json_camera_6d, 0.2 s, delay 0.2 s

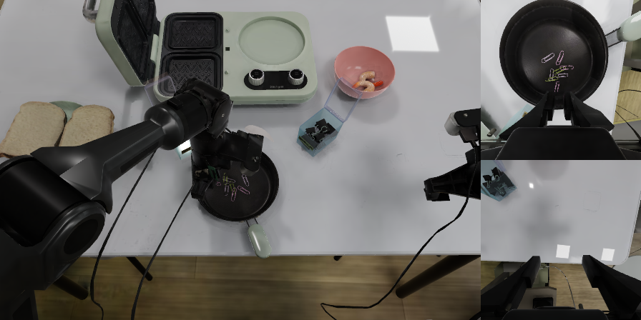R 346 44 587, 6 26 96, 99 -11 -3, 70. L -55 29 707, -2 49 87, -21 85 -49, 13. Camera 680, 0 -47 -88
{"right": {"position": [0.346, 0.044, 0.587], "rotation": [-0.101, -0.958, 0.268, 0.993, -0.113, -0.032], "gripper": 0.070}, "left": {"position": [-0.055, 0.029, 0.707], "rotation": [0.978, 0.192, -0.082, -0.207, 0.848, -0.488], "gripper": 0.013}}

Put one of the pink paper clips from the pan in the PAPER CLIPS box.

{"right": {"position": [0.347, 0.044, 0.587], "rotation": [-0.101, -0.958, 0.268, 0.993, -0.113, -0.032], "gripper": 0.070}, "left": {"position": [-0.055, 0.040, 0.732], "rotation": [0.979, 0.184, -0.084, -0.202, 0.859, -0.470], "gripper": 0.013}}
